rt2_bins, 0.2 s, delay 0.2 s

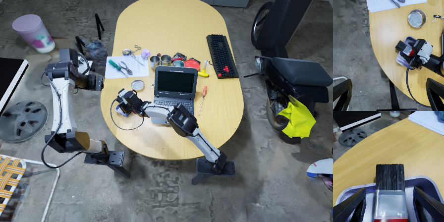R 341 263 46, 47 68 -56, 82 -57 -1, 64. L 275 354 300, 43 -1 -90, 0 -100 1, 98. Camera -198 -31 987, 47 2 -88, 8 -100 2

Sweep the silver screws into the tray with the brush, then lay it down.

0 127 127 126 127 127 128 199 128 128 128 128 128 128 110
